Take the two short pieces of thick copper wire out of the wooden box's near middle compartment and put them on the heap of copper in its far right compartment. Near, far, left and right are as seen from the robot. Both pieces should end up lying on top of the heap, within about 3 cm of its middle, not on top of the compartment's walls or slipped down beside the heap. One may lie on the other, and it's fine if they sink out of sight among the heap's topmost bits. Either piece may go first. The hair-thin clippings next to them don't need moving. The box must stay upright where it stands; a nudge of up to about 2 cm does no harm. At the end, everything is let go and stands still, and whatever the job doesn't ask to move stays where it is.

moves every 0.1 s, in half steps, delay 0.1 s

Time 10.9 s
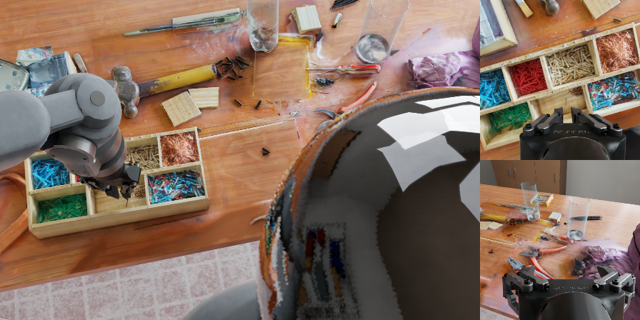C567 R586714353462557573588498547102e611676208 L452740334501600501600499490015e389616288

L495530503
L498526502
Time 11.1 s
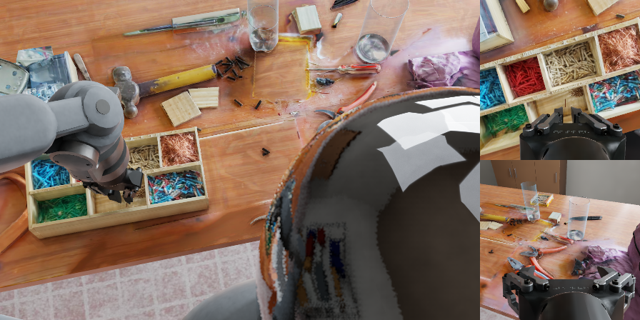C567 R586714353462557573588498547102e611676208 L451743334501600501600500490015e391615291

L500520500
L500516500e516486523
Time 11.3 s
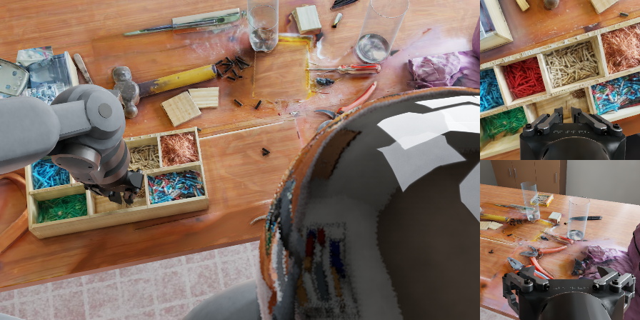C567 R586714353462557573588498547102e611676208 L451746334500600500600500490015e391615292

L500512502e518480525
L495508503
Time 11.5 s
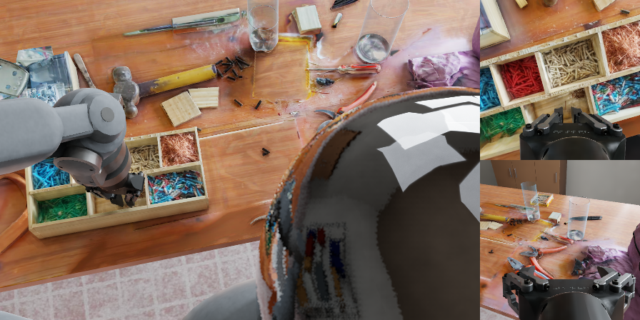C567 R586714353462557573588498547102e611676208 L452747334501600500600499490015e392614293

L496508501500500502493
L496508501500500502493
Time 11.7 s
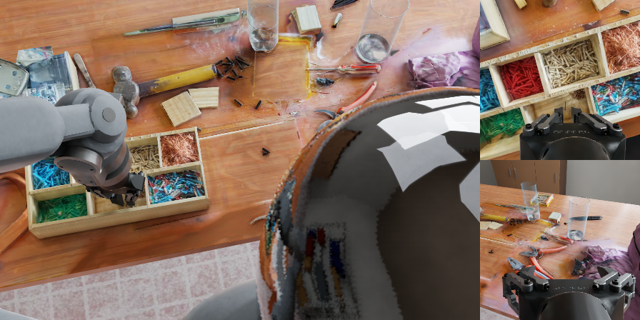C567 R586714353462557573588498547102e611676208 L452747334501600500599499490013e393613295

L494510501500498502489e515484519
L491510503500498502493e517480519
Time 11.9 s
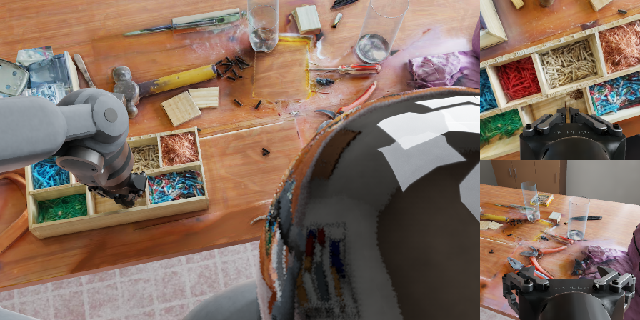C567 R586714353462557573588498547102e611676208 L453748334501600500599499490004e394613295

L486508502
L486508502
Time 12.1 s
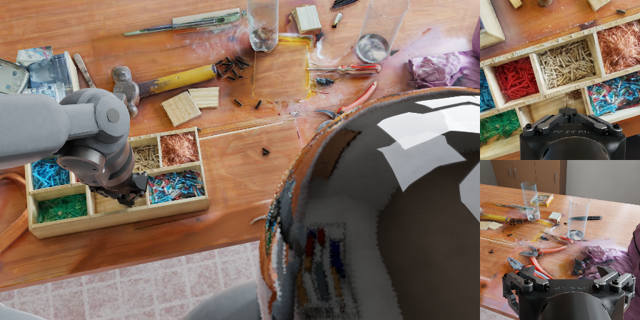C567 R586714353462557573588498547102e611676208 L453748334502600500599498489001e395611297

L486492502
L486476502
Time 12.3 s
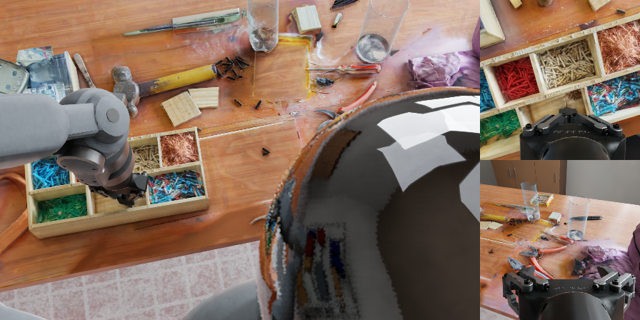C567 R586714353462557573588498547102e611676208 L453748334501600500599499490001e395610297

L496440501
L502414500e502432474
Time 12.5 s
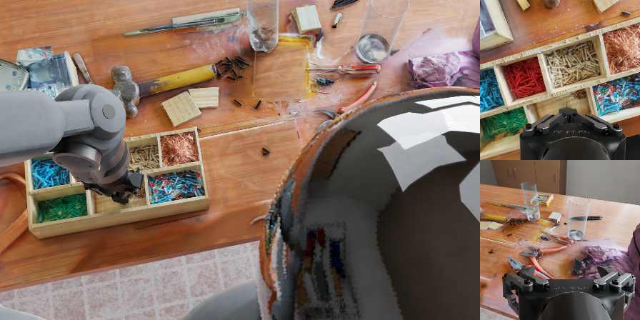C567 R586714353462557573588498547102e611676208 L451744334500600500600500490001e395608295

L504442503e507448485
L500482500
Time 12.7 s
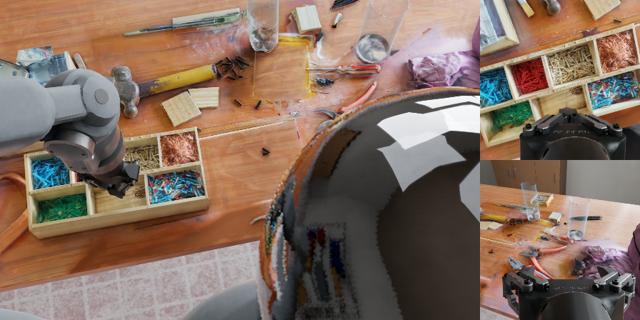C567 R586714353462557573588498547102e611676208 L451736335500600500600500491001e395602293

L499502492
hold
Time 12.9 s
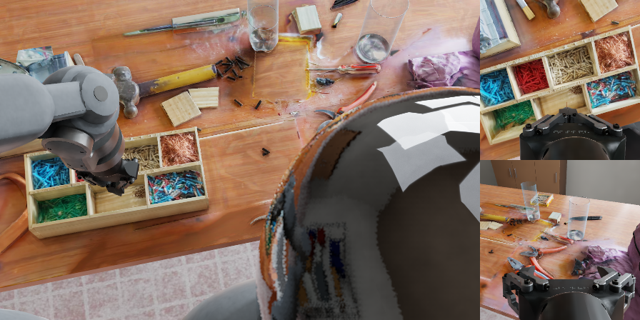C567 R586714353462557573588498547102e611676208 L451735334500600500600500490001e395601292

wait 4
L519488521
L538476541
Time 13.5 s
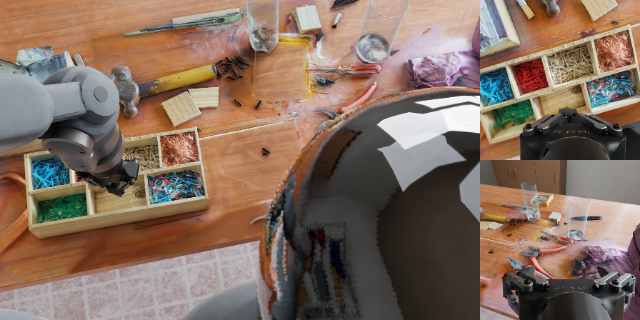C567 R586714353462557573588498547102e611676208 L452735334500600499600500491001e396600293

L530480539
L528492539e538480539
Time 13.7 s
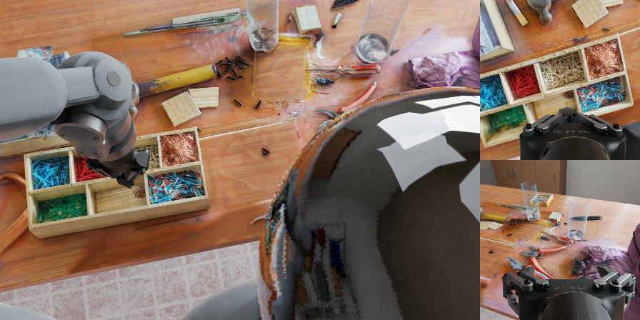C567 R586714353462557573588498547102e611676208 L456732338500600500600500490001e399599297

L539498547e552482551
L531496544
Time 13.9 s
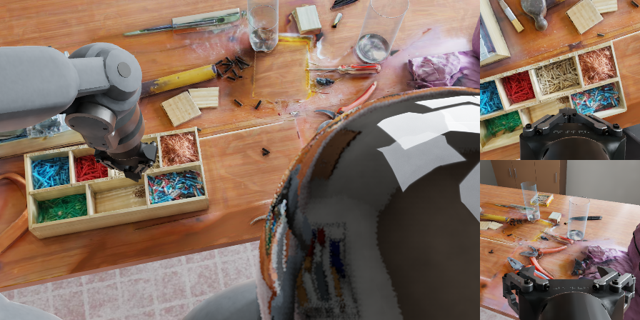C567 R586714353462557573588498547102e611676208 L459732341500600499600500490001e403597301

L528500541
L532506538
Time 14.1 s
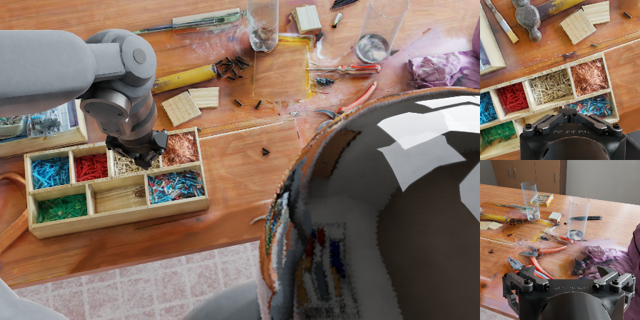C567 R586714353462557573588498547102e611676208 L463731345500600500600500490001e407596305

L534504540
L518504525
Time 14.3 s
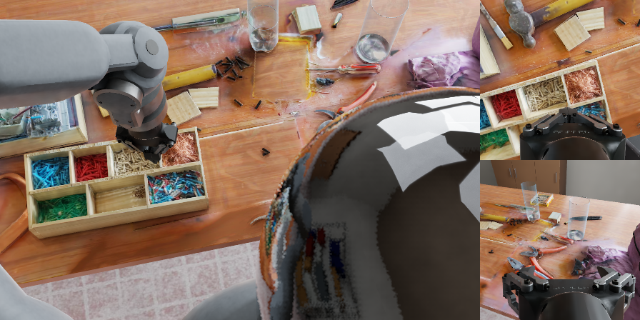C567 R586714353462557573588498547102e611676208 L466732348500600500600500490001e410597308

L513510520
L513514516
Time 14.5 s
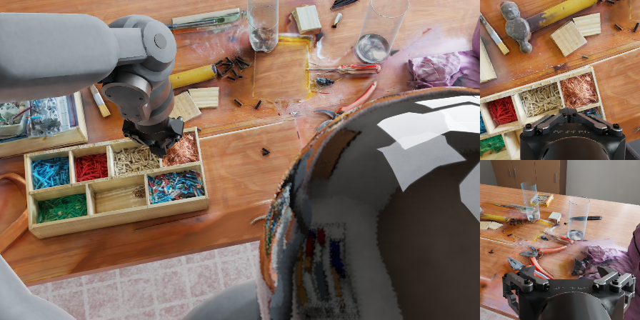C567 R586714353462557573588498547102e611676208 L468732350500600500600500490001e412597310

L515514517
L512510514
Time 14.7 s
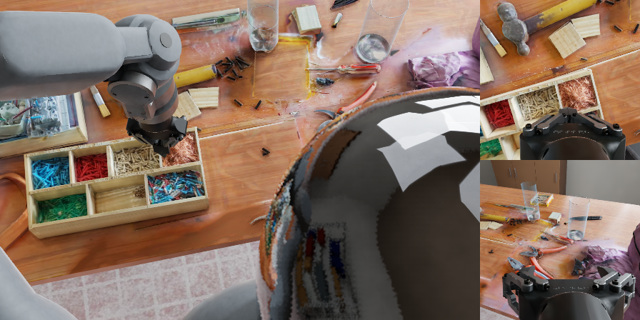C567 R586714353462557573588498547102e611676208 L469734352500600500599500490001e414598312

L510508512
L510508512
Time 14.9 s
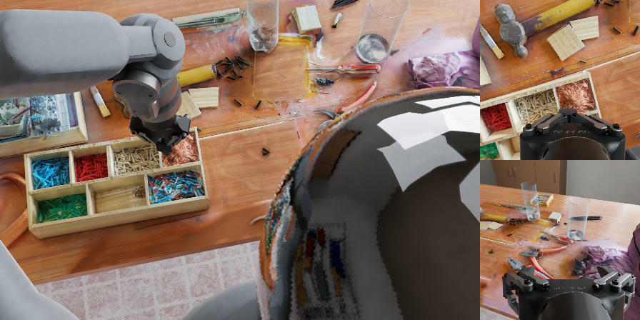C567 R586714353462557573588498547102e611676208 L470735353500600500600500490001e415599313

L510508512
L509508510
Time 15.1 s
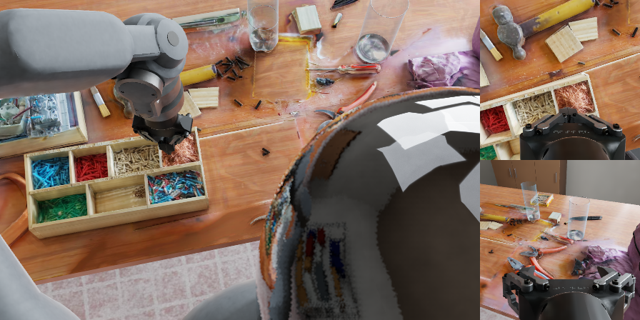C567 R586714353462557573588498547102e611676208 L471736354500600500600500490001e416600314

L509508510
L507504507
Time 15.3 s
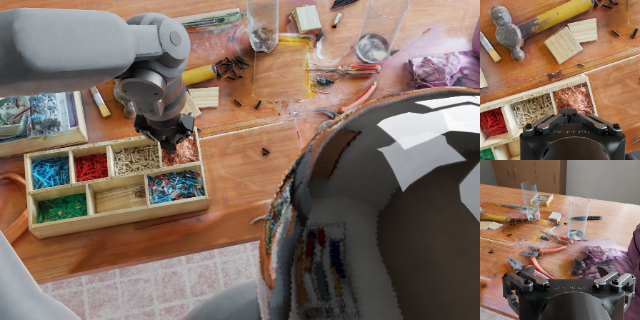C567 R586714353462557573588498547102e611676208 L471737354500600500600500490001e416601315

L505500505e494512499
L503500505e492510499
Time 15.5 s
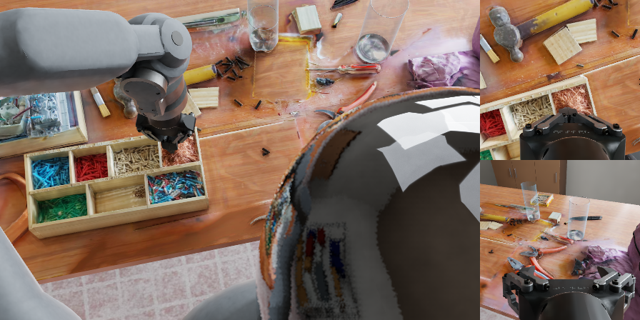C567 R586714353462557573588498547102e611676208 L472737355500600500600500490001e416601315

hold
hold
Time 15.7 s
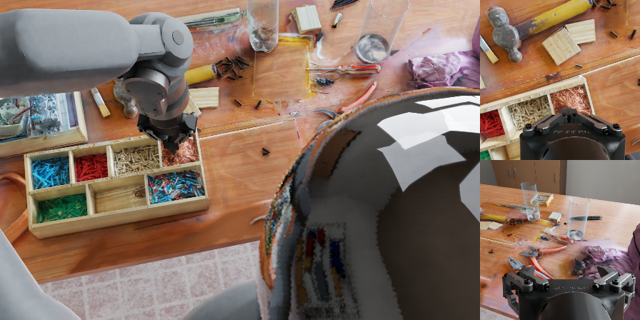C567 R586714353462557573588498547102e611676208 L472737355500600500600500490001e416602315

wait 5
L500498500500500500514
L500496500500500500510
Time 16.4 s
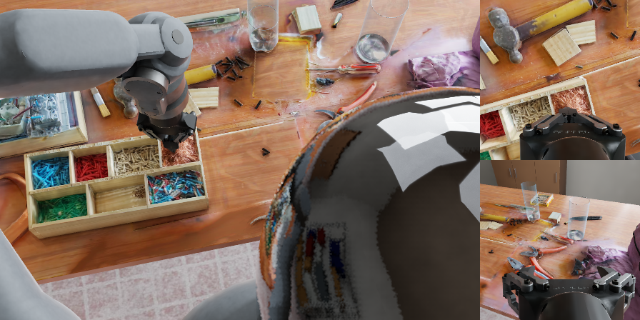C567 R586714353462557573588498547102e611676208 L472737355500600500600500490002e416602315

L500480500500500500512
L500466498500500500506
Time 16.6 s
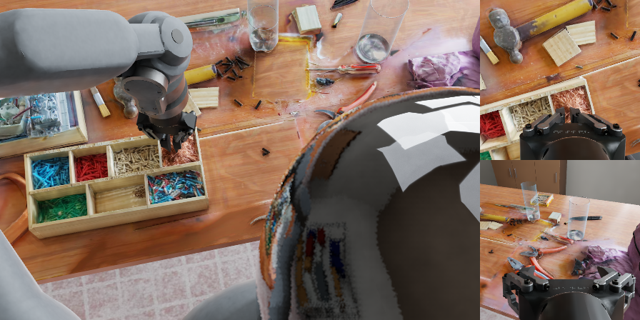C567 R586714353462557573588498547102e611676208 L472736355500600500600500490011e416602315

L493442495507500493540
L484428487511500484540
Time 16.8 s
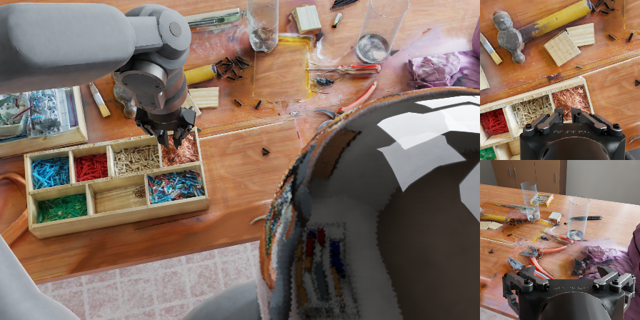C567 R586714353462557573588498547102e611676208 L471732355501600501600499490020e414599312

L481432483512500480540
L483444479514502480540
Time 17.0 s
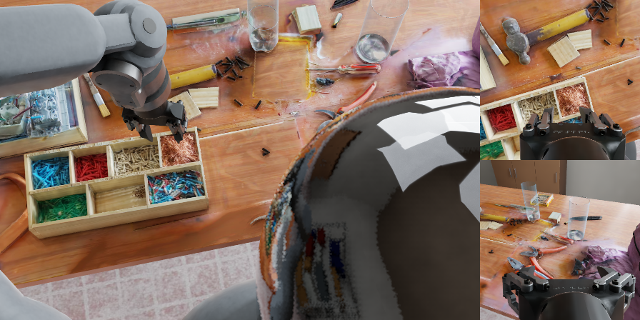C567 R586714353462557573588498547102e611676208 L469725355507600506599493491050e406596304

L489462480509502483540
L495476483506500489533
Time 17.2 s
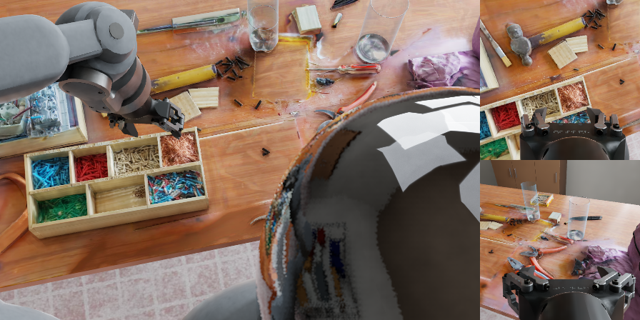C567 R586714353462557573588498547102e611676208 L467719354514598510599487490077e399596295

L497490491503500494518e493486481
L501496494500500498507e505484497
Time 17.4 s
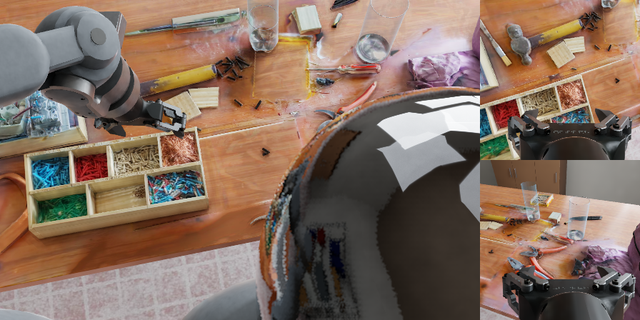C567 R586714353462557573588498547102e611676208 L467717352518598512598484490098e396596291

hold
hold
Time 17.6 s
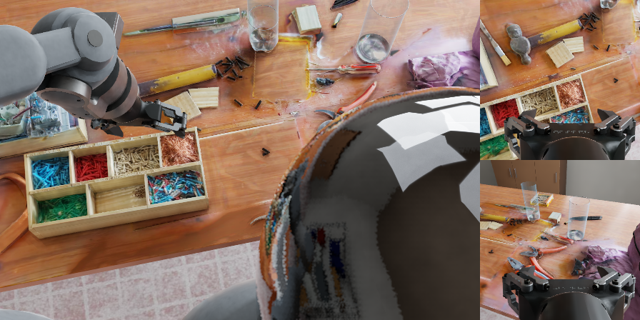C567 R586714353462557573588498547102e611676208 L467717352518598512598483490102e396595290

hold
hold
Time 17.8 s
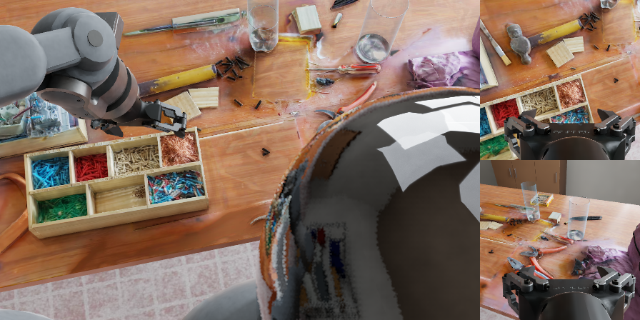C567 R586714353462557573588498547102e611676208 L467717352518598512598483490102e396595290

hold
hold
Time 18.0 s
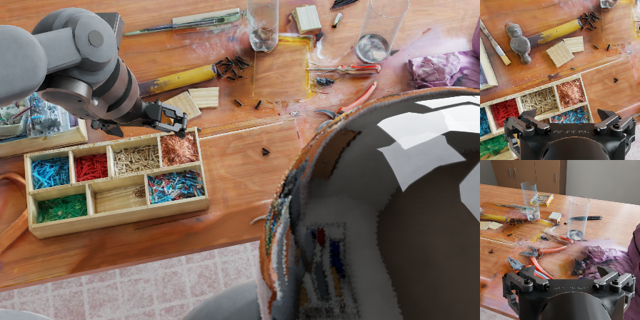C567 R586714353462557573588498547102e611676208 L467717352518598512598483490102e396595291

hold
hold
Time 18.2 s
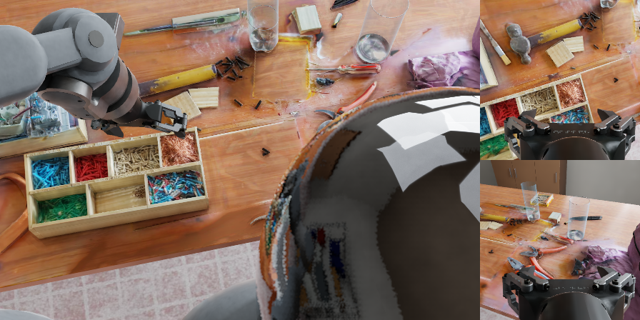C567 R586714353462557573588498547102e611676208 L467717352518598512598483490102e396594291

hold
hold
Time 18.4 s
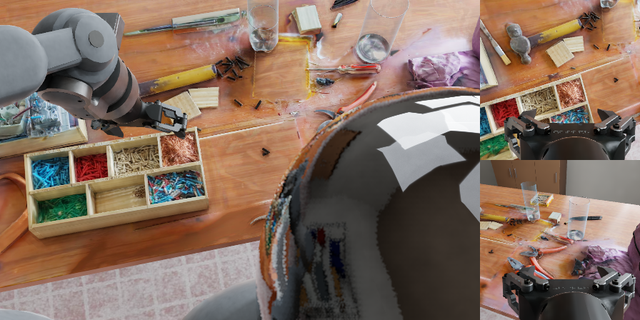C567 R586714353462557573588498547102e611676208 L467717352518598512598483490102e396594291

hold
hold
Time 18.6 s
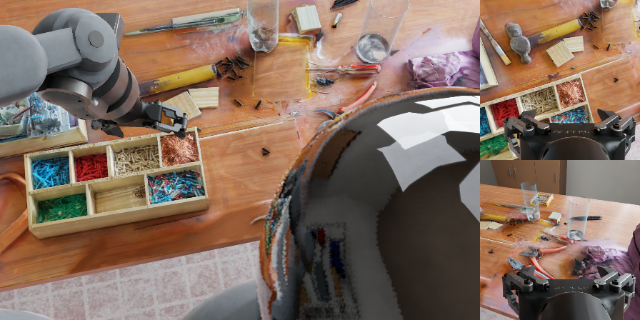C567 R586714353462557573588498547102e611676208 L467717352518598512598483490102e396594291

hold
hold
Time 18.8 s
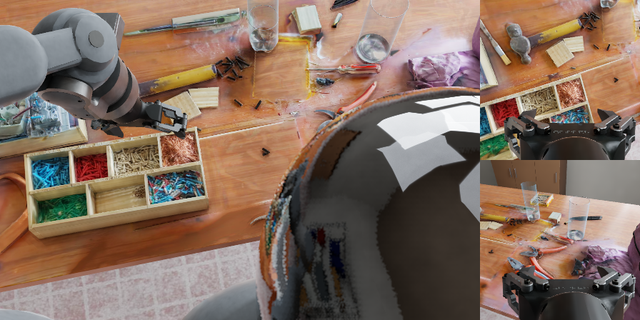C567 R586714353462557573588498547102e611676208 L467717352518598512598483490102e396594291

done
